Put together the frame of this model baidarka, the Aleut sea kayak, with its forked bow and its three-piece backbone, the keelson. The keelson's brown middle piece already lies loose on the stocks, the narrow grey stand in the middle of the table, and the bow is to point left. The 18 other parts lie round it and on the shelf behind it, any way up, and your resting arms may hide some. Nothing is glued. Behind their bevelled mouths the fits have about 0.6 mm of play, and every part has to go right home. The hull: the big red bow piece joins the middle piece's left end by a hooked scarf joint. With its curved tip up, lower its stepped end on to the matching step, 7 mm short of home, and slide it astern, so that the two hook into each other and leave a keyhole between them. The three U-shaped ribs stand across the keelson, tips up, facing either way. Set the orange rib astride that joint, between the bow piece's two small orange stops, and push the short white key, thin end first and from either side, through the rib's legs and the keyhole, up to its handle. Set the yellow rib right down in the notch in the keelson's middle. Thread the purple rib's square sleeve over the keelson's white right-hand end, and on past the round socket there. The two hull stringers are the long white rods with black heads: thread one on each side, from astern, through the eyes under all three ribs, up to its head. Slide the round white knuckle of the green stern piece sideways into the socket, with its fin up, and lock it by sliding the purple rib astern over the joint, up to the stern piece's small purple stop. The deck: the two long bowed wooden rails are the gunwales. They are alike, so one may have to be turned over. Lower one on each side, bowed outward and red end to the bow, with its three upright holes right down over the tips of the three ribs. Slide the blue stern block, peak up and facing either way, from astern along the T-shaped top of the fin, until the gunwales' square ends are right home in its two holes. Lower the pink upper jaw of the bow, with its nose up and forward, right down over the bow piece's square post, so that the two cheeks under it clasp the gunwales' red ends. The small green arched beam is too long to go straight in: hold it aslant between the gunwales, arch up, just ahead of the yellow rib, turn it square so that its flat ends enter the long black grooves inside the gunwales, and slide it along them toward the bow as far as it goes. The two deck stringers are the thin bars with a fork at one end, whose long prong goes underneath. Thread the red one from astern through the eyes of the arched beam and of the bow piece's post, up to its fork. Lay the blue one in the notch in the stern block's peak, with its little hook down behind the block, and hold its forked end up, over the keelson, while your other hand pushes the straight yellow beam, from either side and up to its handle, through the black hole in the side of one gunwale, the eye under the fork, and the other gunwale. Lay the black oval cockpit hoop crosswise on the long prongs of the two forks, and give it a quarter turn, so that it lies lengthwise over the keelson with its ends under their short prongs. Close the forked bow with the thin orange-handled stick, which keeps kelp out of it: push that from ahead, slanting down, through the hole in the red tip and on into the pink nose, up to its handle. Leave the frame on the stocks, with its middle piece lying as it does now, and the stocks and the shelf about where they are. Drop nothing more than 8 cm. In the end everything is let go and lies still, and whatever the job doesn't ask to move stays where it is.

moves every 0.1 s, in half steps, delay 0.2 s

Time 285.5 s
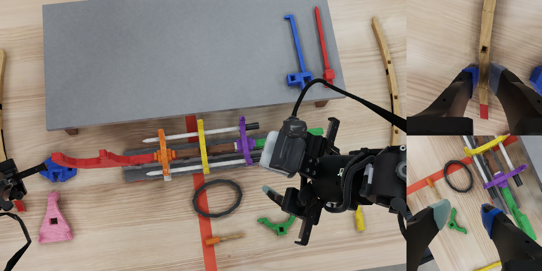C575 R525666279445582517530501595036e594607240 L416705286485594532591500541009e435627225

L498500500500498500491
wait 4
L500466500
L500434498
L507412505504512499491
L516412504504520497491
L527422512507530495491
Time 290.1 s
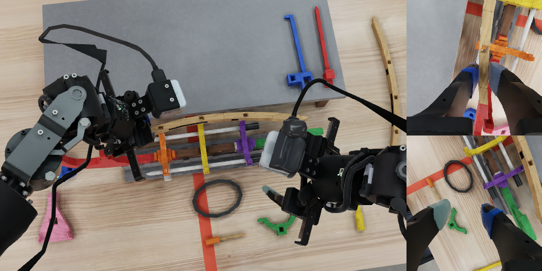C575 R525666279445582517530501595036e594607240 L479679299533594513536500407010e439617247

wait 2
L500506502
L500512502
L500514502
L504508499
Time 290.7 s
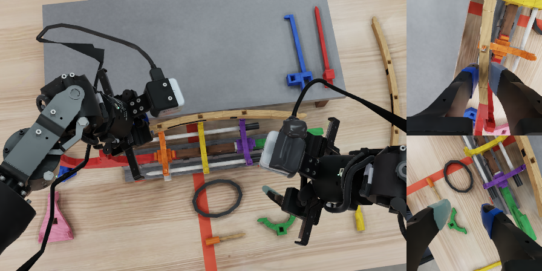C575 R525666279445582517530501595036e594607240 L479679300533594514537501407010e439617247

L503506496
L503504496
L501504496
L501504496
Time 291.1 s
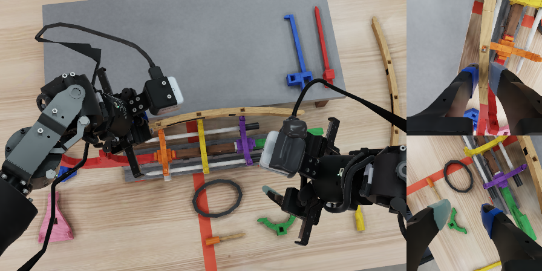C575 R525666279445582517530501595036e594607240 L479679301532594514537501407010e439617247

L501504496
L503502496
L503502496
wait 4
L500502500
L500506498
L502510498
L500514498
L500510500
